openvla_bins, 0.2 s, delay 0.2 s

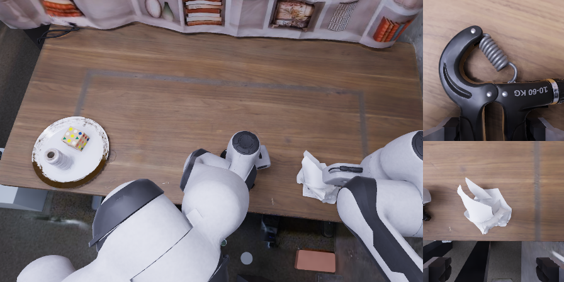R 362 108 770, 0 34 94, 99 10 -3, 77. L 84 103 1031, 0 35 94, 98 -20 8, 55. Camera 1020, 0 -35 -94

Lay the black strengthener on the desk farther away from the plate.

128 128 128 128 128 128 254 128 129 128 127 128 128 254
